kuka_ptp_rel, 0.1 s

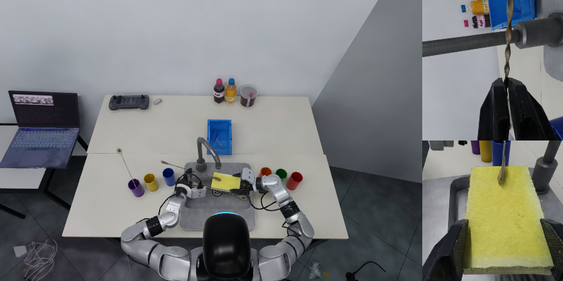R joints -45 -50 27 4 39 22 58, 319 -46 134, 16 90 -40, 98 -18 0, 58. L joints -39 63 -50 -36 32 46 -15, 365 125 156, 93 -25 -27, -25 12 -96, 4. Camera -86 32 1086, 54 1 -84, 0 -100 -1

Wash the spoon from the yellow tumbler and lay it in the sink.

R: PTP_REL {A1 2.30, A2 -2.15, A3 -1.50, A4 0.60, A5 0.52, A6 -1.74, A7 1.53}
R: GRIP(34.8)
L: PTP_REL {A1 -0.42, A2 -0.60, A3 -0.67, A4 -0.06, A5 0.53, A6 0.71, A7 -0.83}
L: GRIP(0.0)
